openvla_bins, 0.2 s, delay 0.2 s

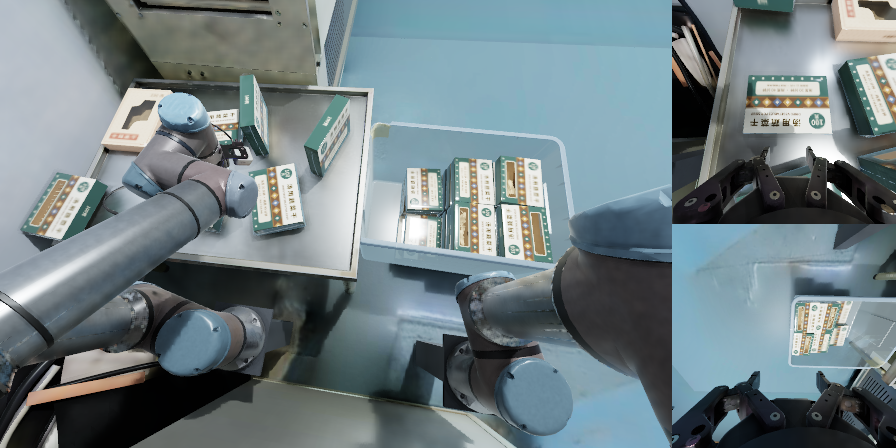R 749 -55 437, 14 -16 98, -98 -13 12, 88. L -321 -100 763, -16 32 93, 11 -93 34, 61. Camera 766, -6 -35 -94

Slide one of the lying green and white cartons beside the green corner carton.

128 128 128 128 128 128 255 126 134 146 128 128 128 176
